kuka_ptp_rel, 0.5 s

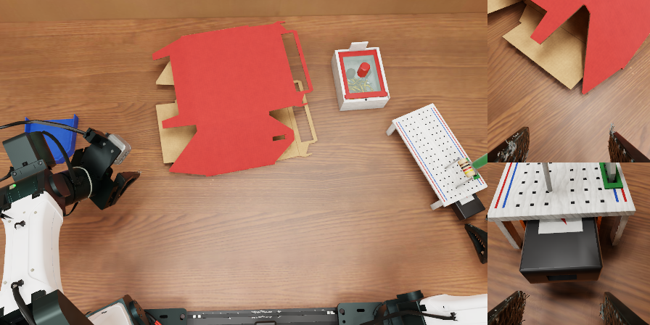R joints -79 114 55 -49 -55 -108, 182 -469 42, 77 33 -55, 36 -93 -6, 47. L joints 24 78 48 -40 41 61, 297 262 143, 50 -50 -71, -70 -72 1, 53. Camera 29 36 910, 33 -1 -94, -3 -100 0

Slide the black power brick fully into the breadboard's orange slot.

R: PTP_REL {A1 0.30, A2 -0.29, A3 -0.14, A4 0.35, A5 0.28, A6 0.34}
R: GRIP(12.2)
L: GRIP(53.0)
